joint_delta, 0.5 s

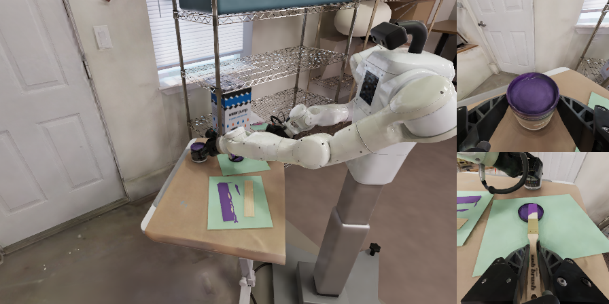R joints -115 -58 81 -125 37 44 -19, 382 -197 20, 70 13 -70, 18 -98 0, 13. L joints 45 -105 -53 -32 -18 17 5, 647 -147 43, 76 -41 -50, -48 -88 0, 73. Camera 386 803 666, 11 -83 -54, -99 -13 0

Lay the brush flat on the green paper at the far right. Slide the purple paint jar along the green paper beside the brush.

R645553481549574567527487 L563574497341499567497481
